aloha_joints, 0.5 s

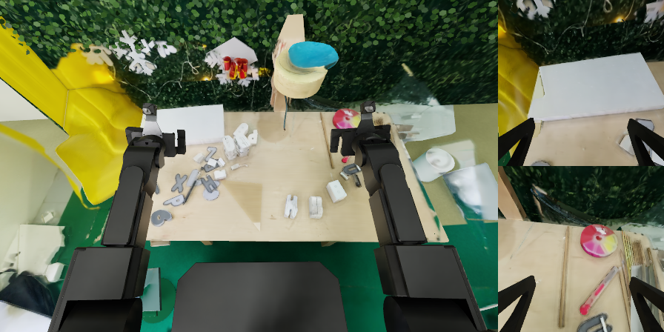R joints -6 8 -1 -86 -1 1 36, 608 -274 138, 83 -9 -55, -2 -99 13, 99. L joints 6 -9 -1 86 1 1 -35, 611 274 142, 84 9 -54, 2 -99 -14, 99. Torso joints 118. Base. Camera 216 20 656, 48 1 -88, -1 -100 -1
[0.110, -0.162, -0.012, 1.494, 0.020, 0.014, -0.607, 0.99, -0.105, 0.146, -0.013, -1.495, -0.014, 0.012, 0.624, 0.99, 0.118, 0.000, 0.000, 0.000]

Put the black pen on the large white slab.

[0.110, -0.162, -0.012, 1.494, 0.020, 0.014, -0.607, 0.99, -0.105, 0.146, -0.013, -1.495, -0.014, 0.011, 0.625, 0.99, 0.118, 0.025, 0.002, -0.001]
